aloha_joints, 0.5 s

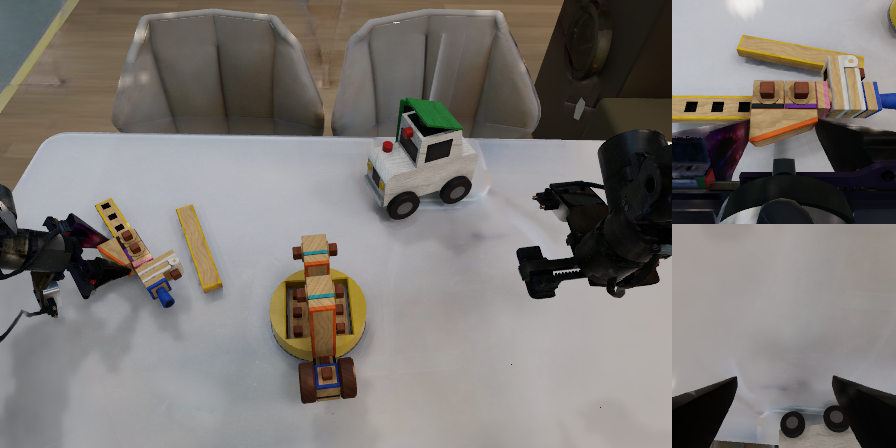R joints -10 96 46 -22 -2 -10, 314 -295 176, 25 0 -97, -2 100 0, 77. L joints 19 161 112 -30 43 -104, 519 325 52, 36 -59 -72, -86 -52 0, 63. Camera 5 27 702, 64 -7 -76, -11 -99 0
[0.327, 2.806, 1.953, -0.522, 0.756, -1.819, 0.75, -0.170, 1.677, 0.796, -0.378, -0.036, -0.183, 0.92]

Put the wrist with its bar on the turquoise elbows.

[0.294, 2.630, 1.737, -0.419, 0.798, -1.550, 0.27, -0.170, 1.677, 0.796, -0.378, -0.036, -0.183, 0.93]
